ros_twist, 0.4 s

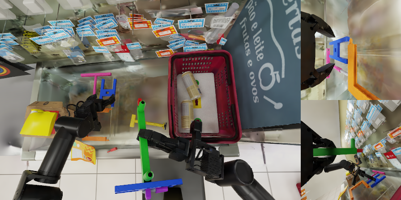R 302 93 359, 35 92 18, -34 31 -89, 29. L 551 377 29, 64 -4 -77, 6 100 0, 103. Camera 296 -6 882, 24 12 -96, -1 -99 -13

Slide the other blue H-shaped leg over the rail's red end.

right_twist: {linear: {x: 0.000, y: 0.000, z: 0.000}, angular: {x: 0.00, y: 0.00, z: 0.00}}
right_gripper: {position: 0.000}
left_twist: {linear: {x: 0.038, y: -0.003, z: -0.044}, angular: {x: 0.00, y: 0.00, z: 0.00}}
left_gripper: {position: 0.103}
